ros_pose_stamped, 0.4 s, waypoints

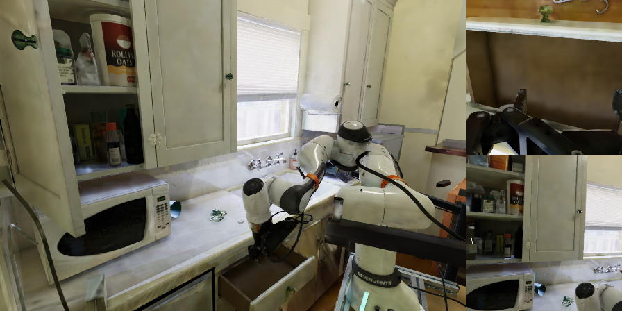R 348 41 34, 0 -35 -94, 25 91 -34, 88. Camera 1 806 632, 53 -81 -24, -84 -55 0
pose: {position: {x: 0.3479, y: 0.0406, z: 0.0340}, orientation: {x: 0.125, y: 0.976, z: -0.177, w: 0.022}}
gripper: {position: 0.0881}

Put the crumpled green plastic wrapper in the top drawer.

pose: {position: {x: 0.4850, y: -0.0130, z: 0.0579}, orientation: {x: 0.343, y: 0.932, z: -0.110, w: 0.040}}
gripper: {position: 0.0880}
